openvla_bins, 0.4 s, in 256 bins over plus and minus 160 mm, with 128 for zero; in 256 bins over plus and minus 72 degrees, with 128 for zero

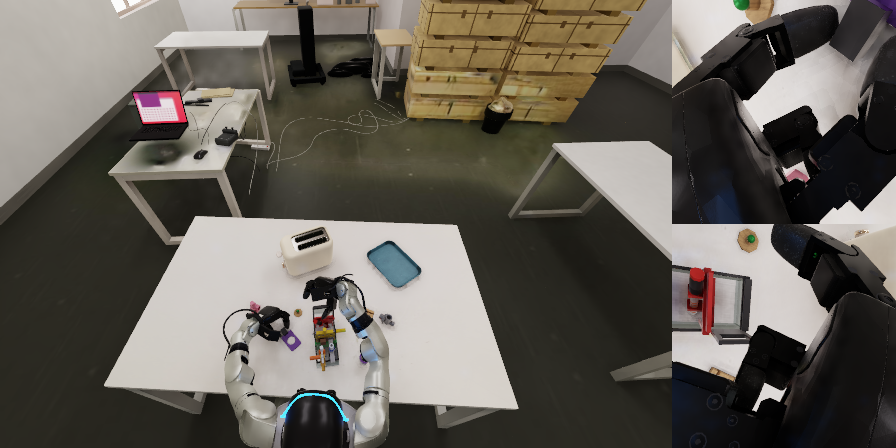R -77 277 913, -45 87 19, -63 -46 63, 88, tips -3 31 132, -4 135 128, -40 44 61. L -210 419 1070, 40 80 44, -60 59 -54, 28, tips -3 -68 131, -3 -101 133, -41 -42 56. Camera 1088, 0 -67 -74

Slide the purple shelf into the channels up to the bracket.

128 128 128 128 128 128 255 128 128 128 128 128 128 128 128 128 128 128 128 128 128 128 0 129 123 127 129 132 127 128 128 128
